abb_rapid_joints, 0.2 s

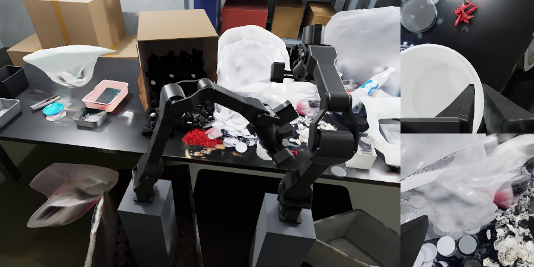R joints 1 70 74 -44 1 0, 354 -228 271, 75 -1 -66, 0 -100 2, 86. L joints -66 112 78 -29 -7 -5, 207 -188 55, 29 -38 -88, -86 -51 -7, 4. Camera -485 -30 714, 75 12 -65, 16 -99 0
T_ROB_R: MoveAbsJ [0.8,70.3,73.6,-44.2,1.0,-0.3], vmax, fine, tool0;
T_ROB_R: g_MoveTo 86.0;
T_ROB_L: MoveAbsJ [-66.1,111.6,78.1,-28.7,-6.7,-4.6], vmax, fine, tool0;
T_ROB_L: g_MoveTo 4.1;

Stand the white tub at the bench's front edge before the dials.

T_ROB_L: MoveAbsJ [-66.0,111.6,78.1,-28.6,-6.7,-4.6], vmax, fine, tool0;
T_ROB_L: g_MoveTo 0.0;
